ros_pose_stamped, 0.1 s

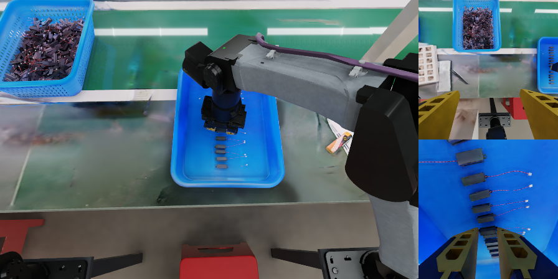R 330 -45 27, 1 0 -100, -25 -97 0, 26. L 274 392 317, 50 -1 -87, 1 -100 2, 93. Camera 62 0 547, 41 -2 -91, -3 -100 1
right_pose: {position: {x: 0.3305, y: -0.0453, z: 0.0273}, orientation: {x: -0.992, y: 0.124, z: -0.004, w: 0.002}}
right_gripper: {position: 0.0260}
left_pose: {position: {x: 0.2738, y: 0.3922, z: 0.3175}, orientation: {x: 0.966, y: 0.008, z: 0.257, w: 0.008}}
left_gripper: {position: 0.0930}

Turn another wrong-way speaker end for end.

right_pose: {position: {x: 0.3298, y: -0.0454, z: 0.0254}, orientation: {x: -0.992, y: 0.124, z: -0.002, w: 0.000}}
right_gripper: {position: 0.0160}
left_pose: {position: {x: 0.2738, y: 0.3921, z: 0.3176}, orientation: {x: 0.966, y: 0.007, z: 0.257, w: 0.008}}
